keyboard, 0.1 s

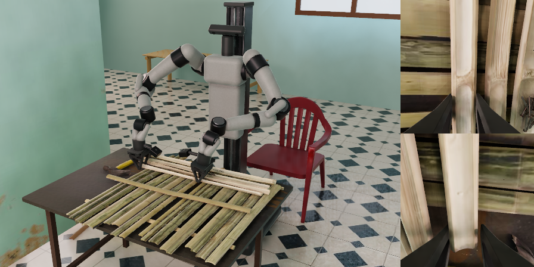R -265 804 1774, 4 100 6, -50 7 -86, 31. L -3 798 1632, -17 97 19, 49 -9 87, 24. Camera 831, 0 34 94, 100 0 0

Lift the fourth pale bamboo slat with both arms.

R> r1 x11 L> r1 w1 x24
